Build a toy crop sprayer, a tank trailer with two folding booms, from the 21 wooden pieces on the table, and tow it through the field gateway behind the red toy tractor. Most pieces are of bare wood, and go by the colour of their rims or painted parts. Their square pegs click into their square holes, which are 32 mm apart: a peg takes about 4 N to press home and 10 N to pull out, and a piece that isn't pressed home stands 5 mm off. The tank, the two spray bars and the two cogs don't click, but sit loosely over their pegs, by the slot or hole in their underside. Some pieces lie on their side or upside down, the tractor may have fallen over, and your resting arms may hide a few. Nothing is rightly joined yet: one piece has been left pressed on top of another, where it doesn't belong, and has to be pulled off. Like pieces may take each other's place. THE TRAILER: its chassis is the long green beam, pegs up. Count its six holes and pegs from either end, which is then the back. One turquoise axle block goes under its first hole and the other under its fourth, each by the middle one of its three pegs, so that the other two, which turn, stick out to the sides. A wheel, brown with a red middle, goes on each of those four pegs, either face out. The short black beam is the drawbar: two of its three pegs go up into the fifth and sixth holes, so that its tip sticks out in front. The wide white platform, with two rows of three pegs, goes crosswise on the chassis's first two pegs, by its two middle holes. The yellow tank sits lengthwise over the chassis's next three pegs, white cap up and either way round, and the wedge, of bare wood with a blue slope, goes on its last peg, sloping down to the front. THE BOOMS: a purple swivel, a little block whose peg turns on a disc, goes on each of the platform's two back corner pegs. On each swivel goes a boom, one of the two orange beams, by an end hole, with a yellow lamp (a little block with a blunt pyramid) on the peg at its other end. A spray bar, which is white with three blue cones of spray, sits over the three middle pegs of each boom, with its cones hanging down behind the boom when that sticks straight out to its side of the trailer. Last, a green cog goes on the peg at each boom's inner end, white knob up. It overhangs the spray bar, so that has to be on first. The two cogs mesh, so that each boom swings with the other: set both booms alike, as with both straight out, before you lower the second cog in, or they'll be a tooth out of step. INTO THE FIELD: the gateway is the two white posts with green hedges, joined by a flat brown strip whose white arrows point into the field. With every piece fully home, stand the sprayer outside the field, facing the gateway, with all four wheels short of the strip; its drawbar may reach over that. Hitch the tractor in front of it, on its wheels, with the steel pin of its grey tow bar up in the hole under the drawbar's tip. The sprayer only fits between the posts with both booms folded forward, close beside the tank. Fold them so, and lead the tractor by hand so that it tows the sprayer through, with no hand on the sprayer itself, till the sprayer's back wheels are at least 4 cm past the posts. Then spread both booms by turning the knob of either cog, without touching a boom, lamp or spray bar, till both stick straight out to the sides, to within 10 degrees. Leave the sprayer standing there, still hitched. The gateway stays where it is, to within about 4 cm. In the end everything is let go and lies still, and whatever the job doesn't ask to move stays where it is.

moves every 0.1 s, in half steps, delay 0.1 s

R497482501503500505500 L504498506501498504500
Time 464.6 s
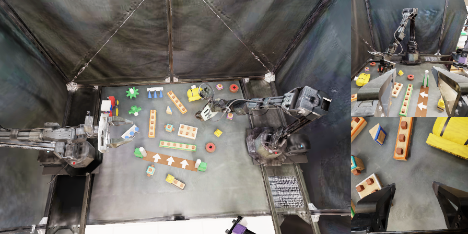C565 R532748365447581525567523570065 L459682314600494507507493400065

R493462502505500510500 L510496509501496511500
R488416505512500521500 L515488518503494522500
R486378506517498531500 L520480521507494530500
R487348500520496536500 L516476528507492538500
R493338496522496537500 L511470531507492544500
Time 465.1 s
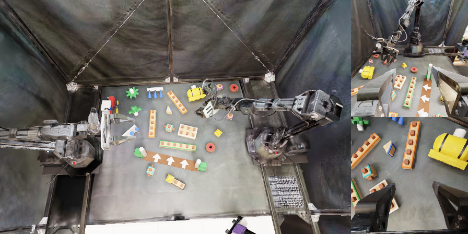C565 R530734365437572530564527572065 L461682317599510511511495401065

R498342480519486521500 L499466529506494546500
R500350466515474505500 L489466528505496548500
R503370457511466487500 L479464525504496547500
R511390453509464473500 L476464524501496549500
R522402450507462465500 L482464522500500552500
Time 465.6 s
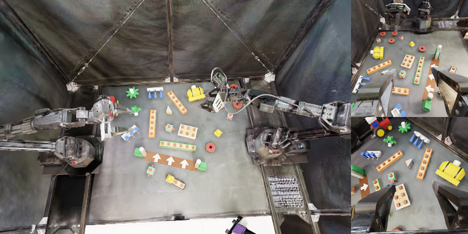C565 R531705359429566525550522583065 L459678323588545516516502401065

R531404449508460463500 L490464524499500554500
R531404449507458460500 L494466525494502557500
R525408447505456458500 L493466527494502559500
R524410447505454453500 L491466527491504560500
R522410450503454453500 L488464523490504558500
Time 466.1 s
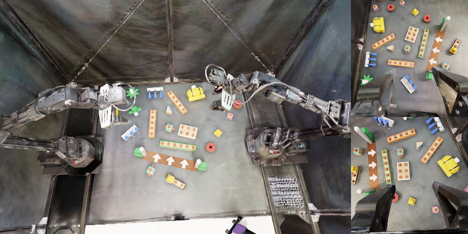C565 R539687348449586508525506597065 L457673329558580513514506401065

R527416454502456454500 L482464522487504553500
R533420458501460458500 L480464517486506548500
R529438469502470469500 L482472511491506535500
R522450478501478477500 L486476506493506523500
R512470489501488490500 L491480503497504510500
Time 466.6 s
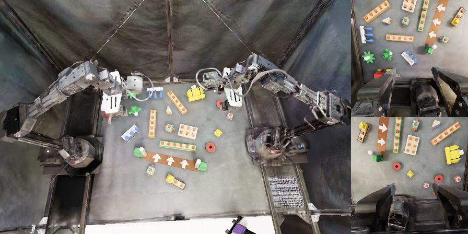C565 R545672340478598497496502600065 L454669334524597504511501401065

R504482495 L496484501
R498488499 L498486499
R496488501 L499486497
R496490501 L499488497
R496494499 L499486497
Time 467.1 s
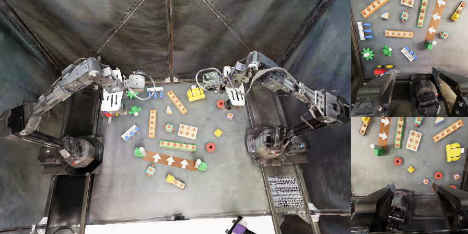C565 R546669339481598497493502600065 L454668334520598502510500401065

R498496499 L499490497
L497494495
L497494497
L499496497
hold
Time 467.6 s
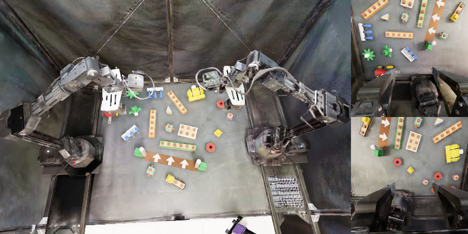C565 R546669339481598497492502600065 L453667334521598502509500400065

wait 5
R486512498504492499492 L500500500500500500492
R474524496508482496492 L500500500500500500492
R447552487517462493495 L500500500500500500495
R426574480524446491500
R414592466530432491500
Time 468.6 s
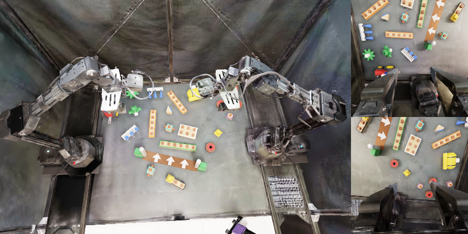C565 R540673338482598501476495597058 L453667334522598503509501400058

R411602456533424490500
R415604445535420490500 L510510495497490501500
R421604439535420488500 L520518492495480503500
R431600434535420490500 L542538480490458505500
R437596427535420490500 L559556473485442508500
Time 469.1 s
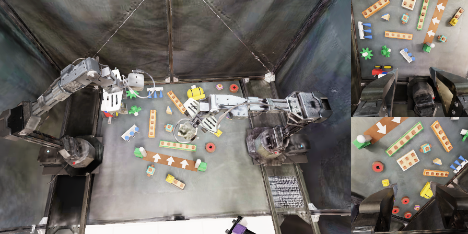C565 R520694328483597515425477562058 L455667333522597503519498402058

R447594422535420490500 L569572461482428509500
R454594416535418490500 L572582454482422511500
R463590412532418492500 L572588448484418512500
R471592409532418492500 L569592443485418514500
R481590403532418492500 L565594437487418515500
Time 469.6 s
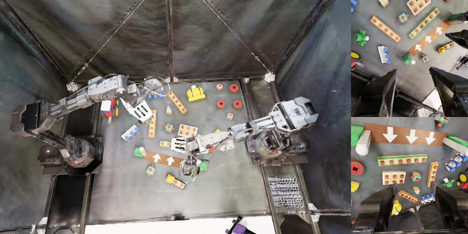C565 R507714309475593526403475497058 L472681324517599500571488431058

R488588401532418492500 L561594436487418513500
R497586398532418492500 L554598431489418513500
R504584398532418492500 L548598429491418514500
R514580404530420491500 L542600423493418515500
R519574407528424492500 L538602422496416513500
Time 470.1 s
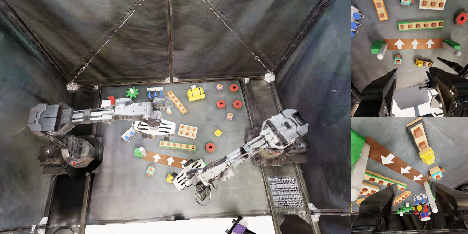C565 R503733286463589527426489434058 L486699310510599498599490493058

R520556433521444494500 L530604419498416514500
R519542456516460497500 L524606419498418514500
R514522483509480499500 L517606421498418512500
R509510499506492500500 L509606419500418513500
R506502508 L501604425502422513500
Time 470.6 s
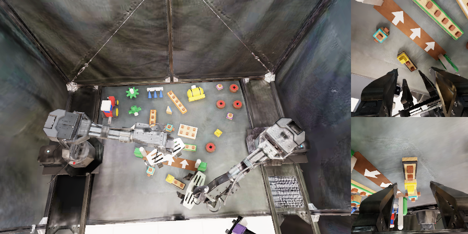C565 R505743272456587523453499412058 L495720293504600498581498558058

R506502506 L496598429503428511500
R508502509 L489576448503446509500
R508500507 L486556464504462508500
R506498506 L490534486504480506500
R503496503 L487518496503492505500
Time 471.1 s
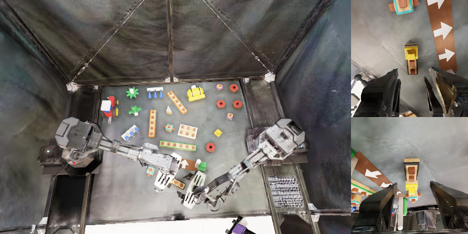C565 R506744273457587524453501412058 L496736280501600498547501588058

R499494502 L487510502
R500494500 L487510502
R500492500 L488508505
R500494500 L486510504
L489506503
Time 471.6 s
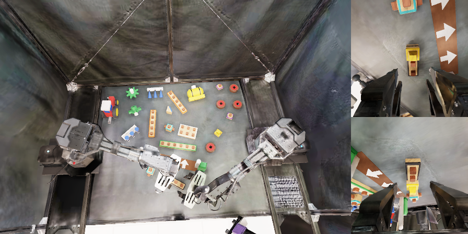C565 R506744273457587524453501411058 L496737280500600499545501589058

L493502502
hold
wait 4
R490510505
R479518512498502499500
R468542521
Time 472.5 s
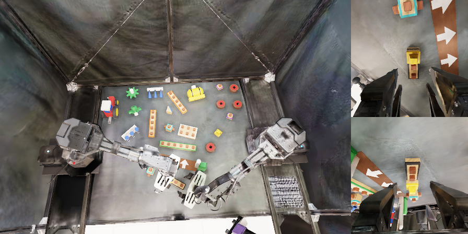C565 R506744273456587523454501411058 L495738280498600499545501589058

R460560527
R460556525
R469546519
R477528512
R487516508
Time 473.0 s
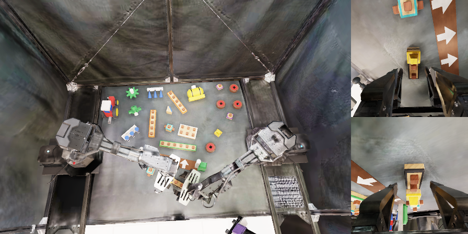C565 R501753276457587523454500411058 L495738280498600499545501589058

R489506507
R490504505
R490506505
R492506506
R491502508
R494502504
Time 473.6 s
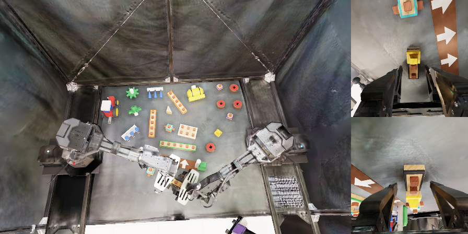C565 R500754276457587523453500412058 L495738280498600499545501589058

hold
hold
hold
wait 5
R500500500499500502460
R500500500499500502460
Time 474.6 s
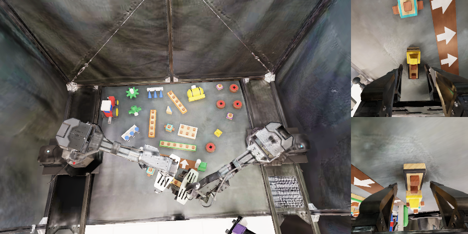C565 R499754277457587523453500412051 L495738280498600499545501589058

R504504501500500500460
R504502501500500500470
R502500501500500500470
R504500501500500500470
hold
hold
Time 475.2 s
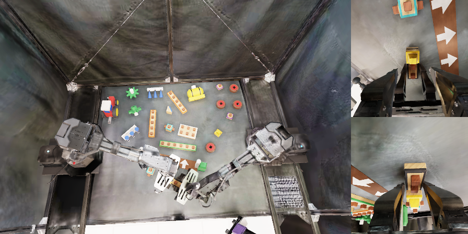C565 R499754277456587523453499412031 L495738280498600499545501589058

hold
hold
L499514502
L497528501
L497554503
L495576503
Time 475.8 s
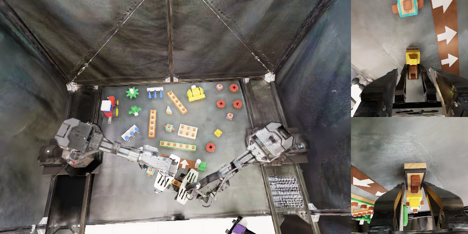C565 R499754277456587523453499412031 L495739280500600499545501589058

L494578504
L494568506500500506500
L496544507
L494530506
L494522506
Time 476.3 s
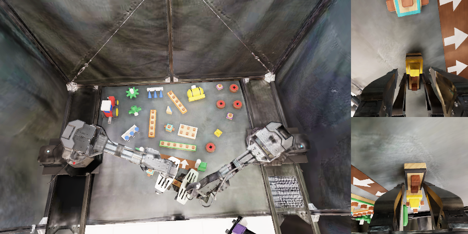C565 R499754277456587523453499412031 L495749279500600499545501589058

L496520507
L494520506
L496518507
L496512505
L496508505
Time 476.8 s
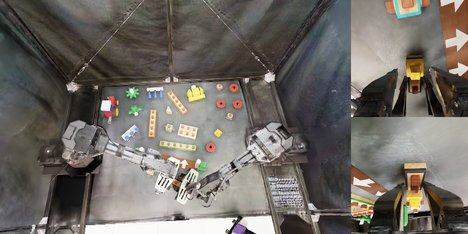C565 R499754277456587523453499412031 L494750280499600499546502589058

L497508503
L499504502
hold
hold
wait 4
R502506501501500498490 L500500500500500500460
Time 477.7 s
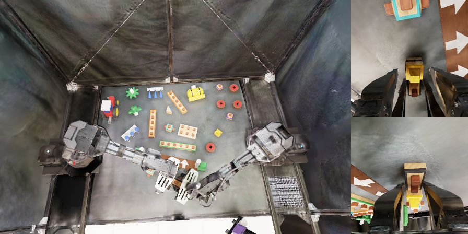C565 R499754277456587523453500412031 L494752280498600499545502589058

R504508499 L498500499500500500460
R508514501501502496490 L500498500500500500460
R510518503502502494490 L501498498500500500470
R510518503502504494490 L501498498500500500470
R513522504500504494490 L501500498500500500470
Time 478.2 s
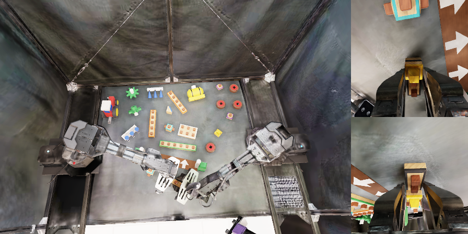C565 R499754277456587523453500412031 L494752280498600499545502589030

R515524507501504492490 L498500499
R515526505501504492490
R515526505501504492490
R516526503501504492490
R515526505501504492490
R513526504501504492490
R513526504501504492490
R515526505502502492490
R515526505502504492490
R515526505502504492490
R513524504502504494490
R513524504502502494490
R513524506502504494490
R513524504502504494490
R513524504502504494490
R513524504502502494490
R513526504502504492490
R513526504502504492490
R513524504502502494490
R513522506500502494490
R513524506502504494490
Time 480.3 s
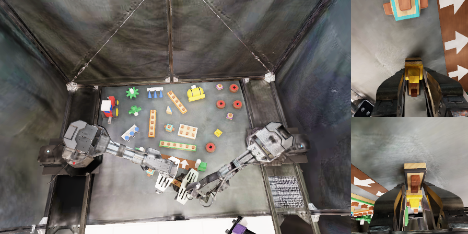C565 R499754277456587523453500412031 L494752281498600499545502589030

R513524504502502494490
R515526505502502492490
R513524504502502494490
R513526504502502494490
R513526504502502494490 L504494499
R513524506502502494490 L507492498499500497490
R513524506502504494490 L507490498
R513526504502502494490 L509488497
R513524504502502494490 L507486498
R513524504500502494490 L509486497499500496490
R513526504502502494490 L508486496
R513526504502502494490 L509484497
R513524504502502494490 L510482495
R515526505502502492490 L509484497
R514526502502502492490 L511480497
R515526505502502492490 L509480497
R513524504502502494490 L509480497
R513524504500502494490 L510478495
R515526505502502492490 L509476497
R516526503502502492490 L508476496
R515526505502502492490 L508474496
R515526505502502492490 L507472498
R516526503502502494490 L505468497499500497490
R514526502502502494490 L506466496
R516526501501502492490 L506464494
R520528498501502492490 L506464494
R519528500501504492490 L509464492
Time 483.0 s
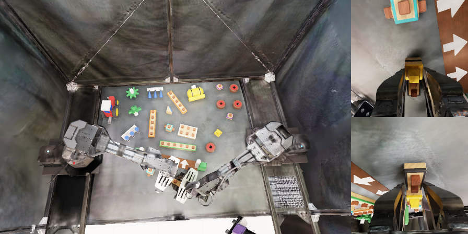C565 R498753278456587523453500412031 L493751281496600500545502589030

R520528498501502492490 L509466492
R520530498501502492490 L509468492
R520528498501502492490 L509468492
R520530496501502492490 L509468492
R521530499501504492490 L509468490
R520528498501502492490 L509468490
R520528498501502492490 L509470492
R522530497501502492490 L509472492
R520530498501502492490 L509470492
R521530499501502492490 L511468493
R521532499502502492490 L511474493
R521532499503502490490 L509476492
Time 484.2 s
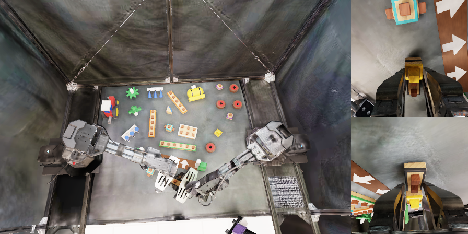C565 R498753278455586523453499412031 L493750281496600500545502589030

R523534499501502490490 L511478493
R523534499501502490490 L511480491
R524536497501504490490 L511482493
R523540499501504490490 L510486495
R521538499501504490490 L508490496
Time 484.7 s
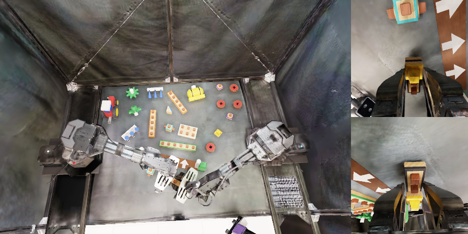C565 R498752278455586523453499412031 L493748281496600499545502589030

R521538499501502490490 L506492496
R521538499501502490490 L505496497
R521538500503502490490 L503496497
R521536500503502490490 L505498497
R520538502503504490490
